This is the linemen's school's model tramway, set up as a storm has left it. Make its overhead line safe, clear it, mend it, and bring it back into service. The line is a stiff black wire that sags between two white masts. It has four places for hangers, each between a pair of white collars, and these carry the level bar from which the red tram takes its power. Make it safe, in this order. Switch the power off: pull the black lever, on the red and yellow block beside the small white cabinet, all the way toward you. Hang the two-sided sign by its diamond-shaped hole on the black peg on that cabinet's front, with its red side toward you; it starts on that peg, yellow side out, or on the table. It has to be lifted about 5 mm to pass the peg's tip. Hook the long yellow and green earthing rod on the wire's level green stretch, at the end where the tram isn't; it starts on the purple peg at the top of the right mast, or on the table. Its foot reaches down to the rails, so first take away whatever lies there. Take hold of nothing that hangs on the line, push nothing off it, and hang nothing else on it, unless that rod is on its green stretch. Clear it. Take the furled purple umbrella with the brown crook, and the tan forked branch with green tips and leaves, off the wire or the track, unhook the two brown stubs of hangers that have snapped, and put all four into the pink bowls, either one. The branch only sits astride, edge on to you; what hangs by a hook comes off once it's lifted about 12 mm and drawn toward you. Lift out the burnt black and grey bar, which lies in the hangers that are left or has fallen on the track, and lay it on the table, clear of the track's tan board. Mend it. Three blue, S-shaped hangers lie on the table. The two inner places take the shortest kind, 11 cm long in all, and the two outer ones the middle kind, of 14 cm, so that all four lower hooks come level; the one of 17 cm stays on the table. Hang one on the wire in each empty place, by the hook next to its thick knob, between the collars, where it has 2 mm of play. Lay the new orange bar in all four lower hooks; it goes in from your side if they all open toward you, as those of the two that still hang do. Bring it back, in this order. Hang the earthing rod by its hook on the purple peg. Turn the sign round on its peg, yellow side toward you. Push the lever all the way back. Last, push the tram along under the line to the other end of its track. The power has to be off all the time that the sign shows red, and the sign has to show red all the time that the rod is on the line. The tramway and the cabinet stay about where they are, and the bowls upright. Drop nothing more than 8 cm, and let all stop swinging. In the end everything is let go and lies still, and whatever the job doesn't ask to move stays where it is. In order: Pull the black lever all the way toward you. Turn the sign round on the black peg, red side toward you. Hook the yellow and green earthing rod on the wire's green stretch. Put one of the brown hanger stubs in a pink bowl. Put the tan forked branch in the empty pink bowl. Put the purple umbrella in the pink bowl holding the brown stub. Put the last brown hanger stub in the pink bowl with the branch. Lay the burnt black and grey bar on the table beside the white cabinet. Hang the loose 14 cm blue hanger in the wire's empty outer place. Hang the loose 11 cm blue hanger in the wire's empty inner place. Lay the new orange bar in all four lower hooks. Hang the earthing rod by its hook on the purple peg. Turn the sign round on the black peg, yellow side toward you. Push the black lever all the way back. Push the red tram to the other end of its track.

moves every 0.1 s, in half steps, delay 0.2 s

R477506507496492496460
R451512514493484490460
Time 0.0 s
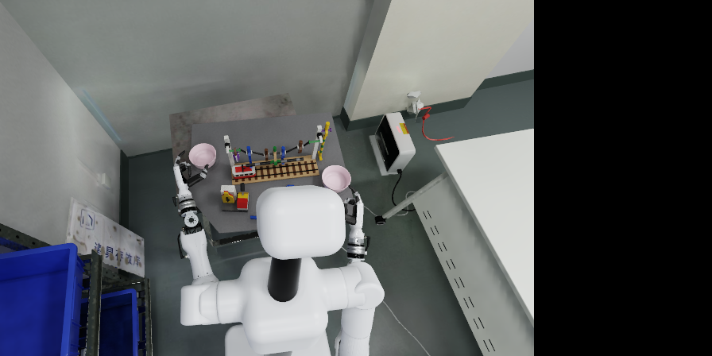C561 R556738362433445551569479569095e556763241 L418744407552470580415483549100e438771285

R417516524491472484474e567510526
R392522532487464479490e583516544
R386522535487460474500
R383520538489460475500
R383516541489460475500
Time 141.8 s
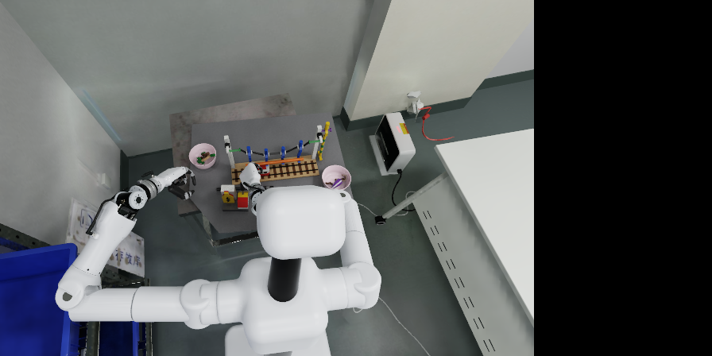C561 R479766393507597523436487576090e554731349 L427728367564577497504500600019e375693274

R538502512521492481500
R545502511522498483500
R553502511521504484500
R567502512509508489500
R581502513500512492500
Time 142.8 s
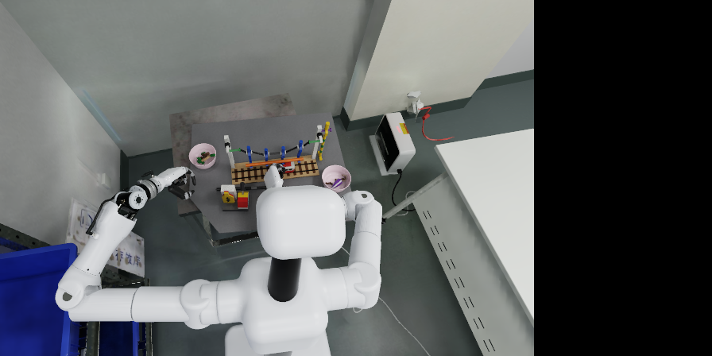C561 R506767398525586544432483571090e575729347 L427728367564577497504500600019e375693274

R601514514487498504500
R580502514490498501500
R563500510493500498500
R532500506
R517500504
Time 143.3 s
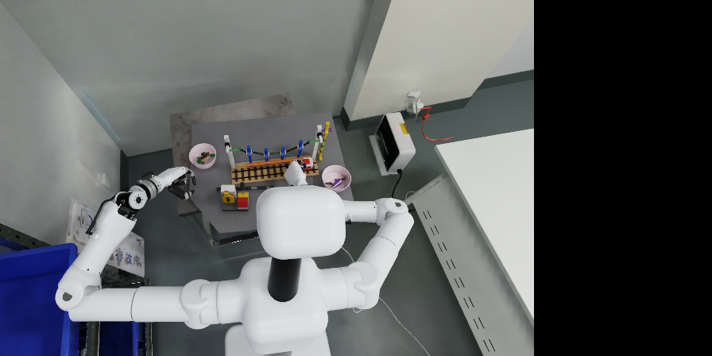C561 R525768401519590538430485570090e596725338 L427728367564577497504500600019e375693274

R506500500
hold
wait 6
R493498498
R486496496
R488486487
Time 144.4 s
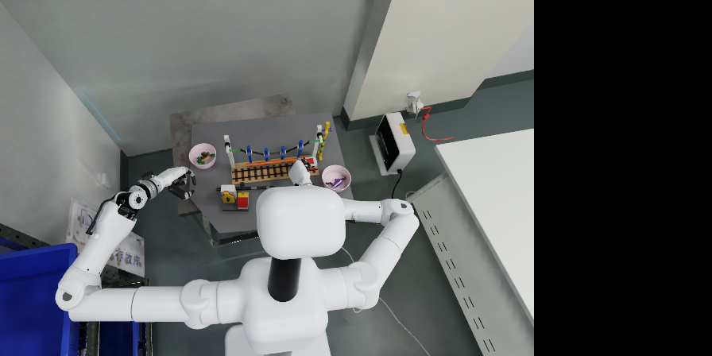C561 R528768402519591538430486570091e599724336 L427728367564577497504500600019e375693274

R494476481
R503468479503500503500
R510464478
R529456479501500510500
R545448484502500517500
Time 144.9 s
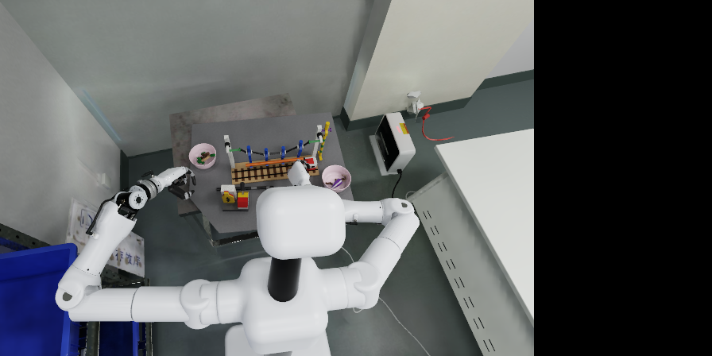C561 R527764397519591538430485570091e600722335 L427728367564577497504500600019e375693274

R577440490505504520500
R595436490502504523500
R618432494502506523500
R632430497504506523500e583420353
R638430497503506521500
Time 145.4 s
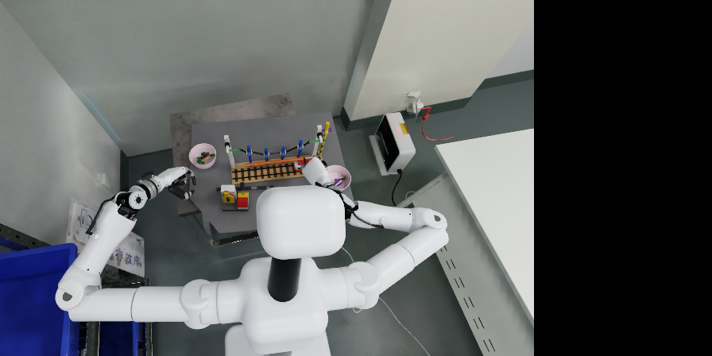C561 R540748393499592539433471568091e616711320 L427728367564577497504500600019e375693274

R642442493497508521500
R619448501502510517500
R595456504504510510500
R548480500
R523492501
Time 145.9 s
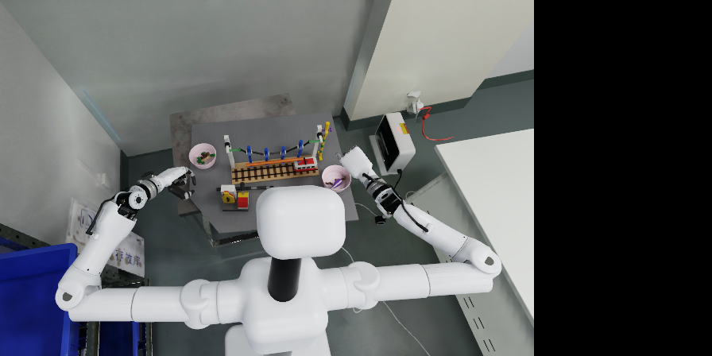C561 R566732392480589540442456569091e628694290 L427728367564577497504500600019e375693274

hold
hold
hold
hold
hold
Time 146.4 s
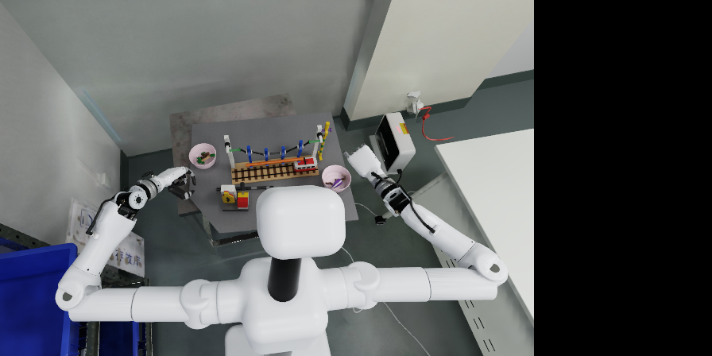C561 R571730392480589541444455570091e628691286 L427728367564577497504500600019e375693274

hold
hold
hold
hold
hold
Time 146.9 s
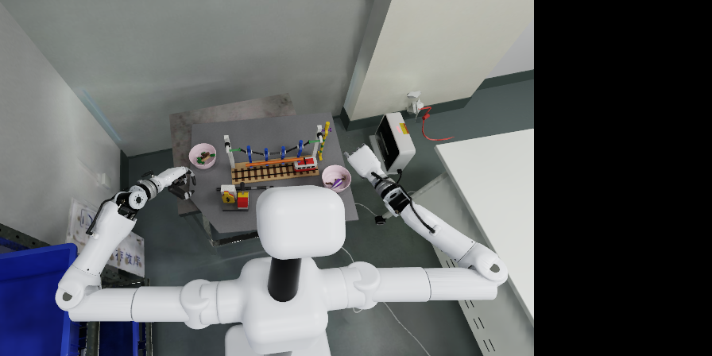C561 R571730392480589541444455570091e628691286 L427728367564577497504500600019e375693274

hold
hold
hold
hold
hold
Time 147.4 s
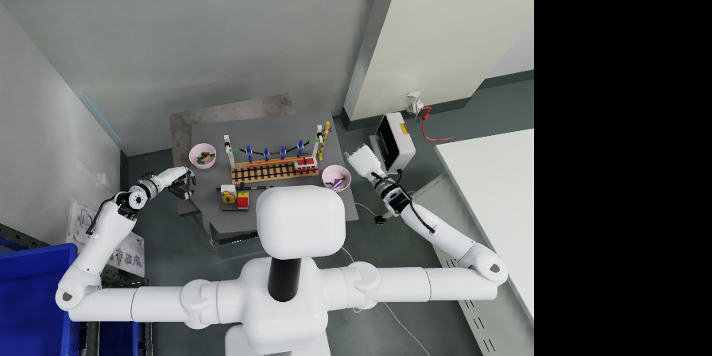C561 R571730392480589541444455570091e628691285 L427728367564577497504500600019e375693274

done
